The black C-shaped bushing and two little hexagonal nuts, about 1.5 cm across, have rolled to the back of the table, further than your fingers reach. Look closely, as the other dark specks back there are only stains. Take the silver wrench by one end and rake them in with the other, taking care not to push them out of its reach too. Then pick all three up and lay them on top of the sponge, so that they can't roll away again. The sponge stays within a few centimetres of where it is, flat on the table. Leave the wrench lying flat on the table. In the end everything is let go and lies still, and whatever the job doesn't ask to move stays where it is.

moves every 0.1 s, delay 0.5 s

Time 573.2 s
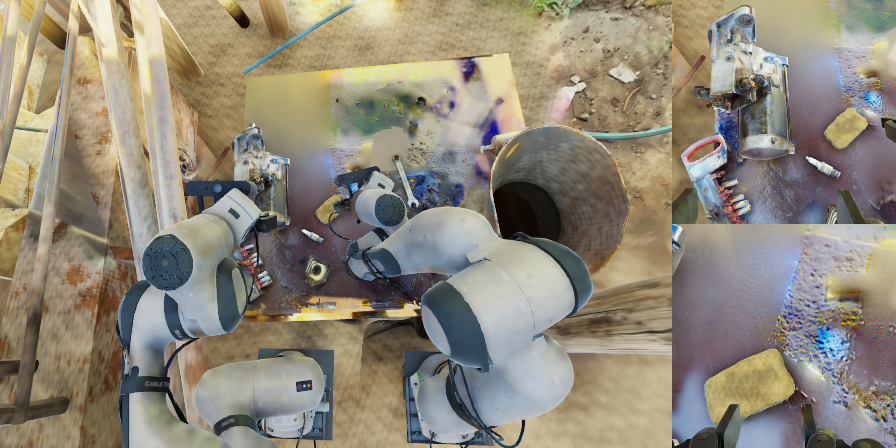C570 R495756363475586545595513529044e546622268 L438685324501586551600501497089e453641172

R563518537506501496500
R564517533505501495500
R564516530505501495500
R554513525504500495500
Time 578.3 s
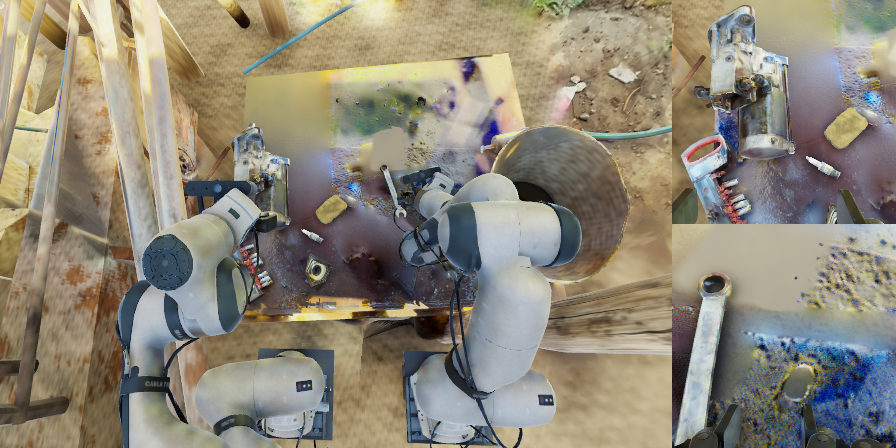C570 R547784382486581557597499525044e561644296 L438685324501586551600501497089e453641172

R476508471496499499500
R490514479497499499500
R500517487
R505516495
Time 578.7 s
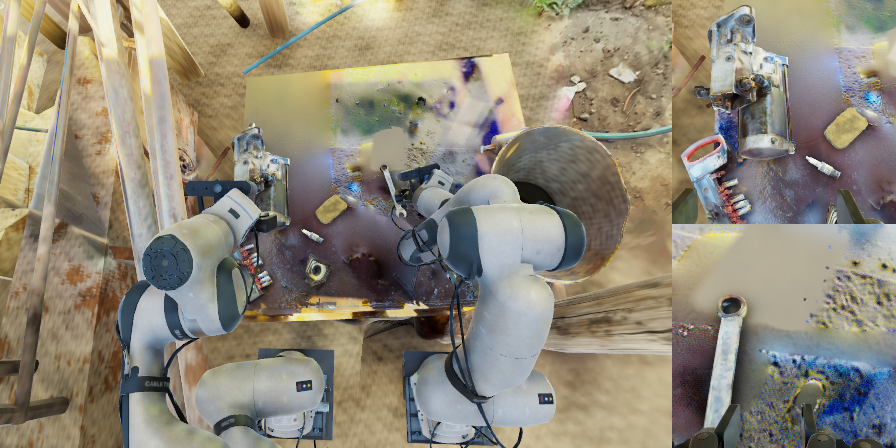C570 R543778382485580558597499526044e559640293 L438685324501586551600501497089e453641172

R504516499
R502513501
R500510503
R499506505
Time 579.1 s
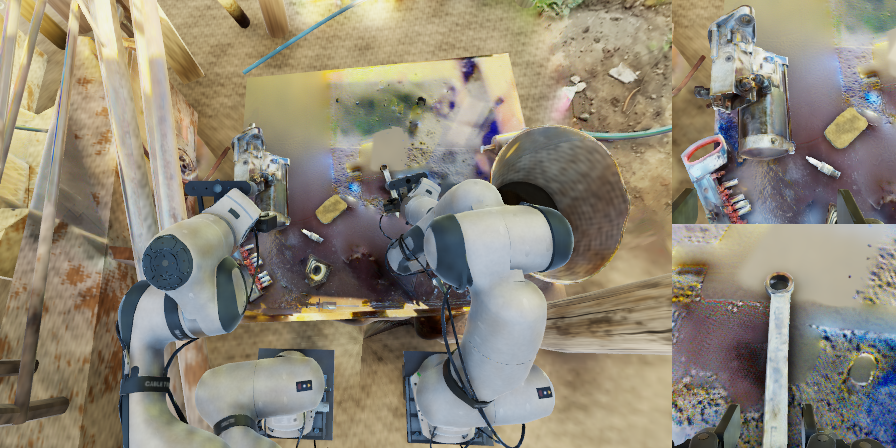C570 R535779374484582555596501526044e553638291 L438685324501586551600501497089e453641172

R499504506
R499503507
R499503507
R499503507
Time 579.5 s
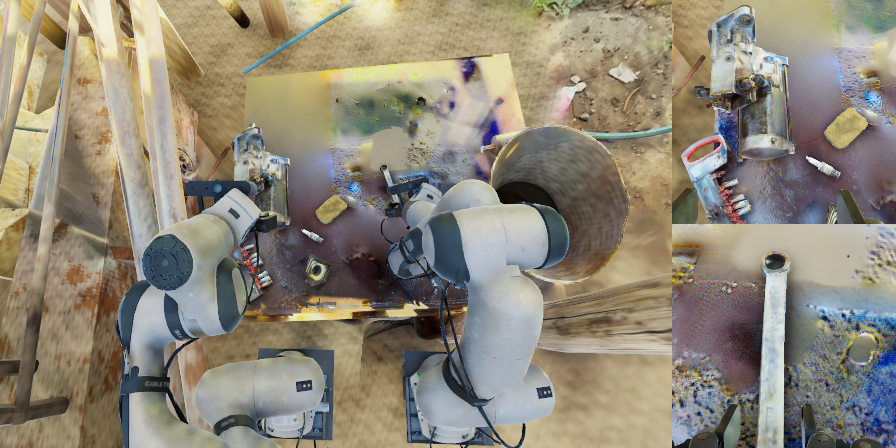C570 R536783371485582555597501526044e553640293 L438685324501586551600501497089e453641172

R499503506
R500503504
R500502502
hold
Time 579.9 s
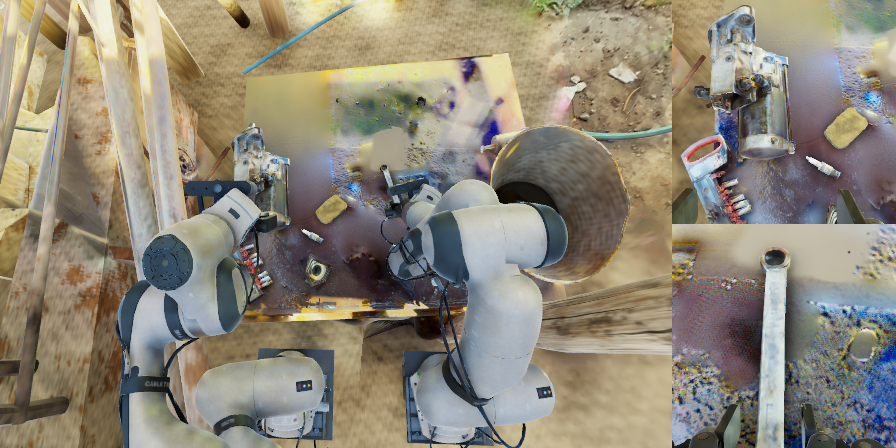C570 R536783371485582555597501526044e553641293 L438685324501586551600501497089e453641172

hold
hold
hold
R500499499500500500460
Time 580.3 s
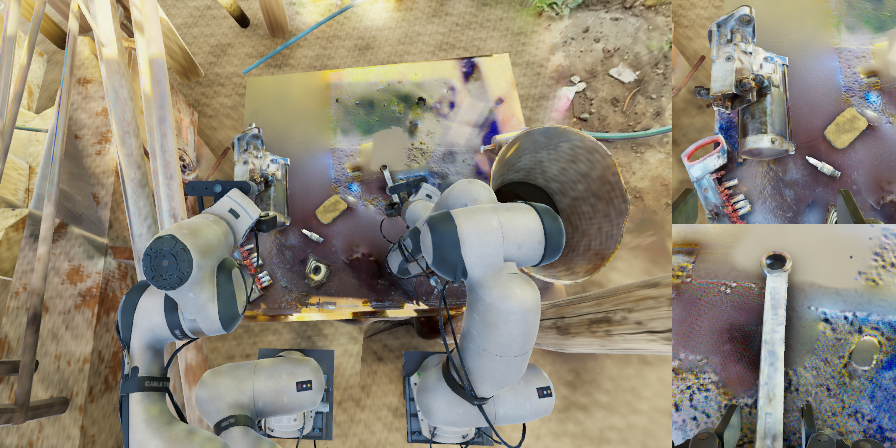C570 R536784373485582555596500527044e553642294 L438685324501586551600501497089e453641172

R500499499500500500460
R500499499500500500460
R500499499500500500468
R500499499500500500477
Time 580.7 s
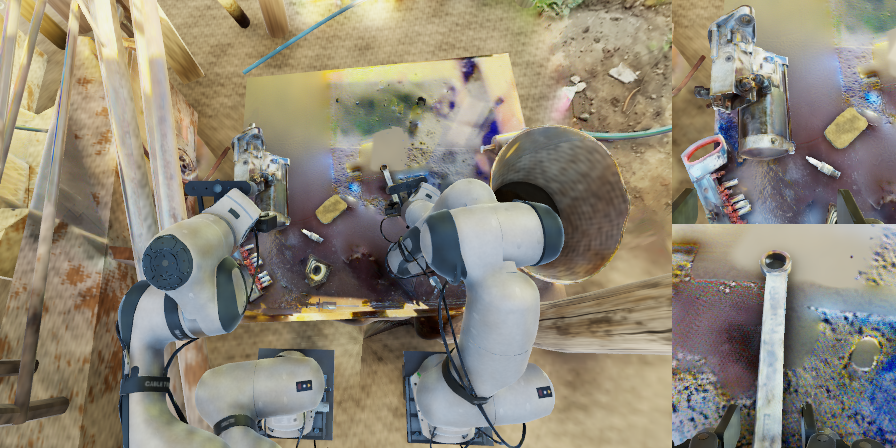C570 R536784373485582555596500527044e553642294 L438685324501586551600501497089e453641172

R500499499500500500481
R500499499500500500481
R500499499500500500481
hold
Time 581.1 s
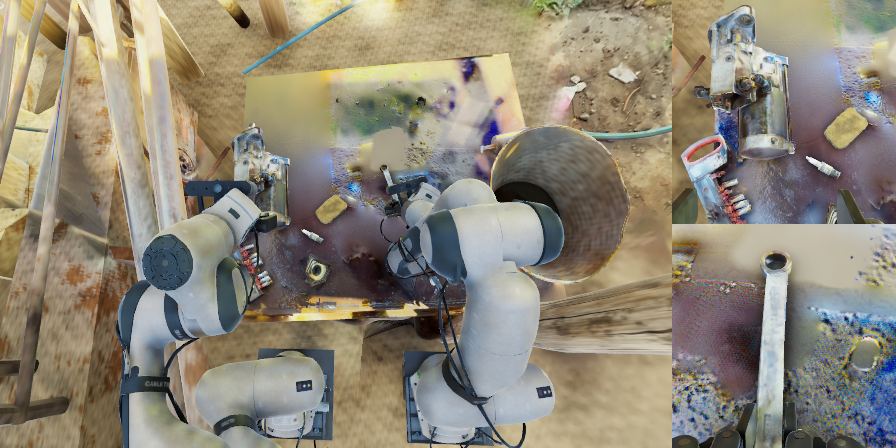C570 R536784373485582555596500527020e553642294 L438685324501586551600501497089e453641172

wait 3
R499491502
R498482505
R493467520
R487454534
R477459555499499500490
R468469570500498501490
R464482580
R463494585500499502490
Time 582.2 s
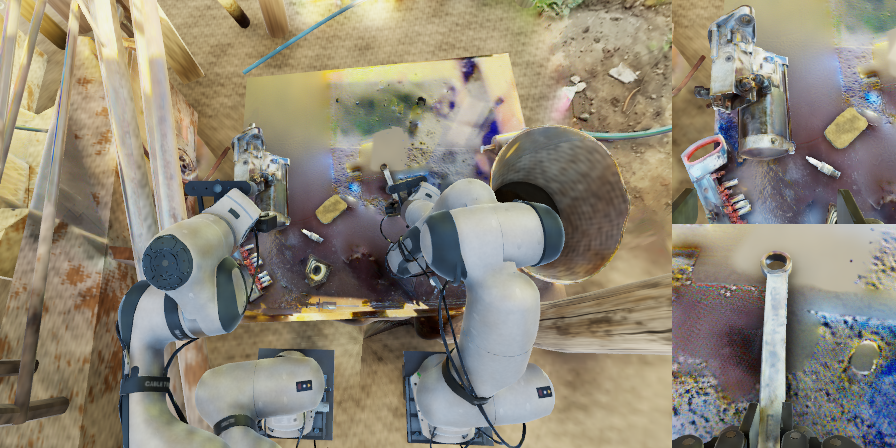C570 R535783374485582556596500527018e553641293 L438685324501586551600501497089e453641172

R463502589500499503490
R463507592500499503490
R463509595501499503490
R465508597501499503490
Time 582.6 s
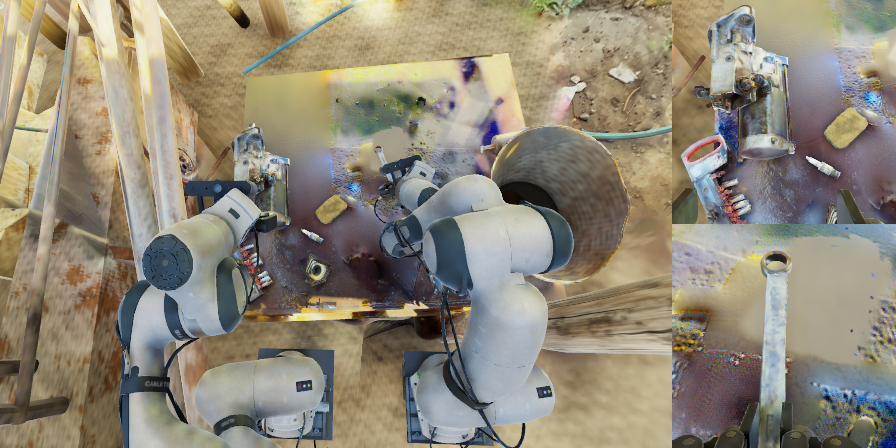C570 R531773385485581556596498529018e552637290 L438685324501586551600501497089e453641172

R468507595502499502490
R471505593502498502490
R478505580
R484505568
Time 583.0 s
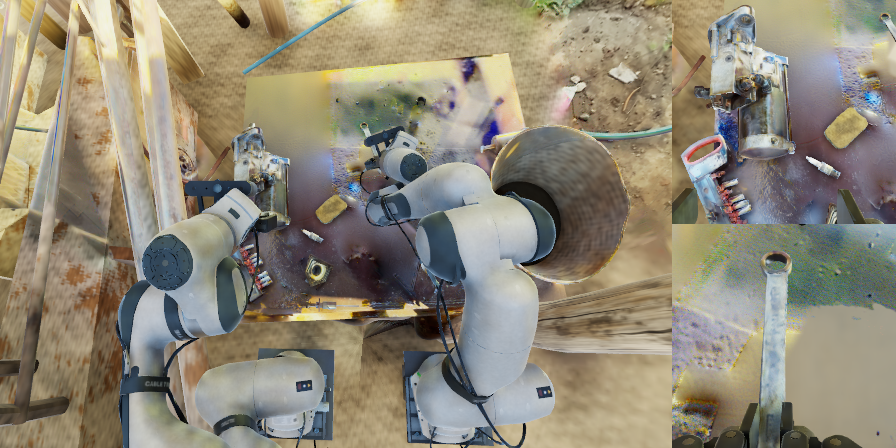C570 R519769410483581556595498532018e551645296 L438685324501586551600501497089e453641172

R494505549
R501504533
R504503522
R505502515
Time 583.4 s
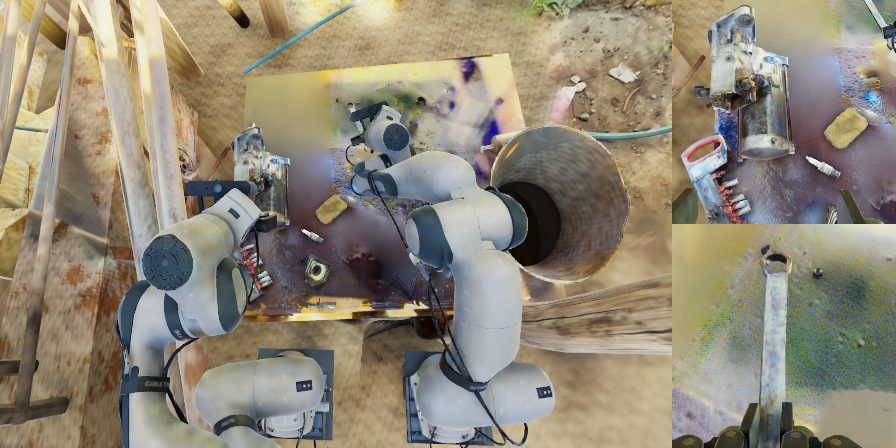C570 R508769433480580557594499534018e549659304 L438685324501586551600501497089e453641172

R505501511
R505500509
R505499508
R505499507
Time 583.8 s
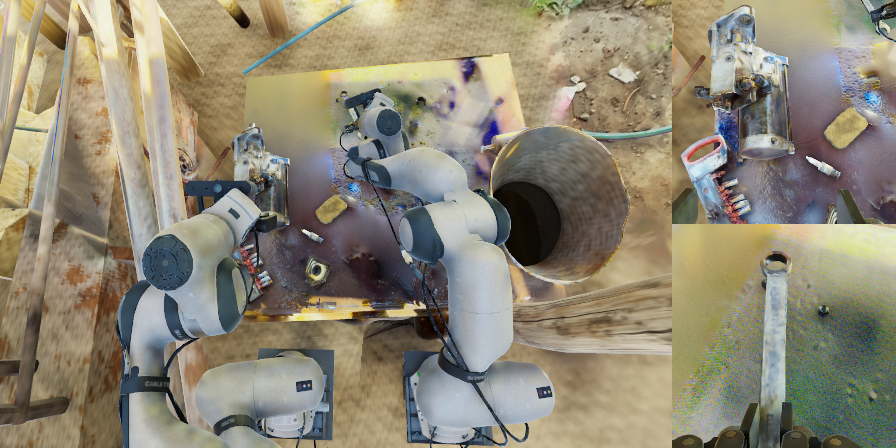C570 R504770444479579558594500534018e548671309 L438685324501586551600501497089e453641172

R504499504
R502500502
hold
R498500498
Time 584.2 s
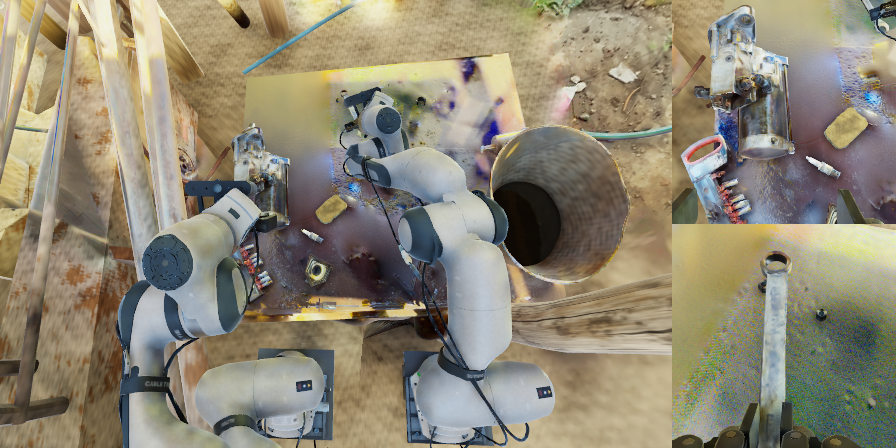C570 R504771446479579557594499535018e548673309 L438685324501586551600501497089e453641172

R498500498
R499499498
hold
hold
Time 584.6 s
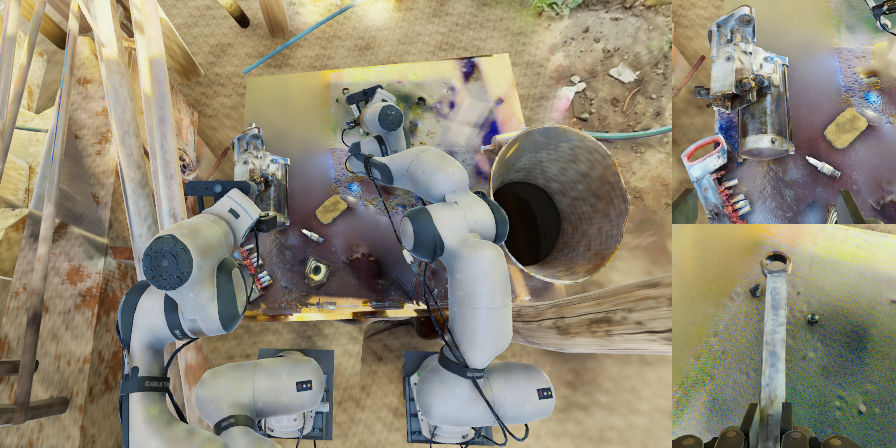C570 R506770448480579558594499534018e549675310 L438685324501586551600501497089e453641172

hold
hold
hold
R501500500e499499500
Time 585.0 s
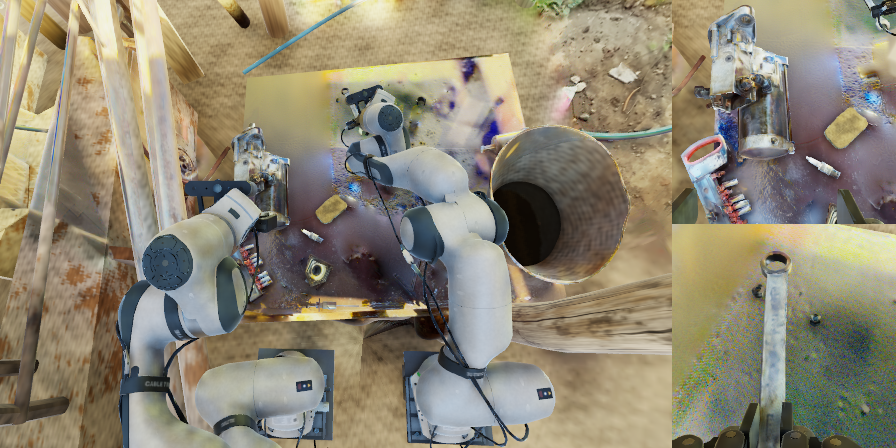C570 R505770448479579558594500534018e548675310 L438685324501586551600501497089e453641172

R502503503e497503500
R504506507501501501490e493509501
R505509513e488517502
R505512518503501501490e483526502
R501514522505501501490e478534502
R498514524507500502490e475539501
R494513524508500502490e474543500
R491510523509499501490e475544499
R489507521510499501490e478543498
R488505519510498500490e481540497
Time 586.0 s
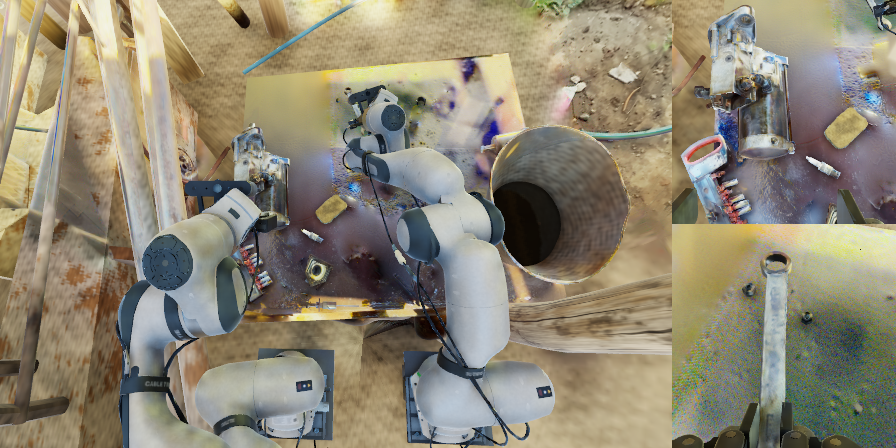C570 R507772449479579558594501533018e546678310 L438685324501586551600501497089e453641172

R490503516509498500490e484536497
R494502514508499500490e489530497
R498501512507500500490e494523498
R501500510505500500490
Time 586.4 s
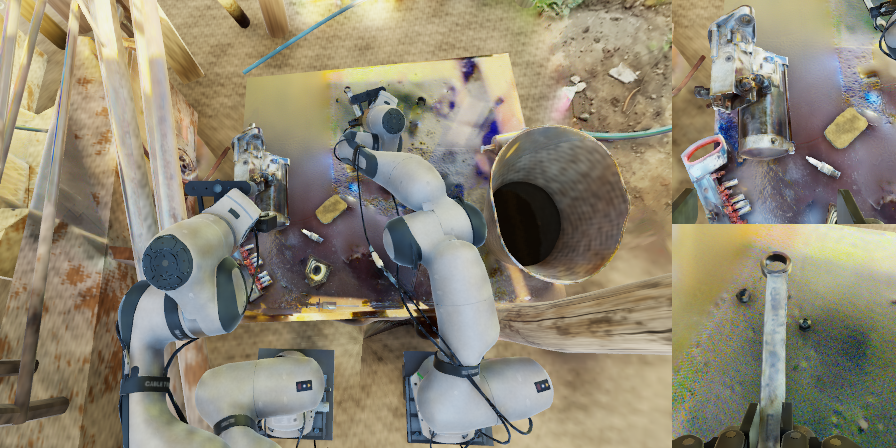C570 R506776453477576561594503533018e540685310 L438685324501586551600501497089e453641172

R504499509505501499490
R505499508504501499490
R505499507504501499490
R503500505503501500490
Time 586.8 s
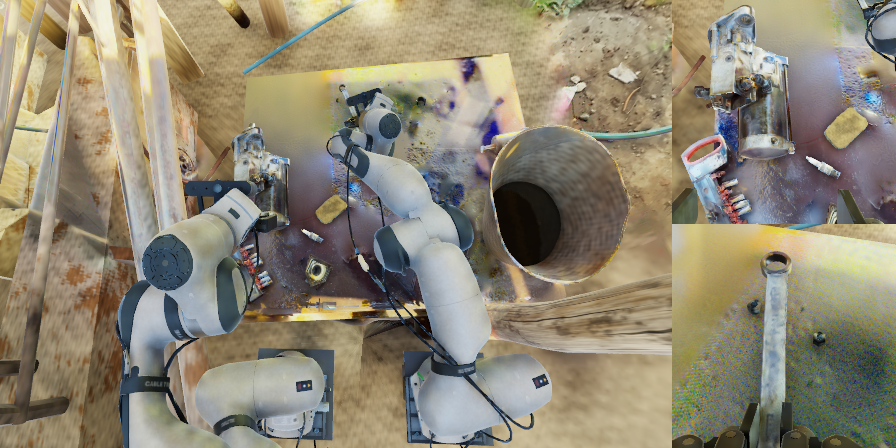C570 R502778456475573564594502535018e536692309 L438685324501586551600501497089e453641172

R501500503
hold
hold
hold
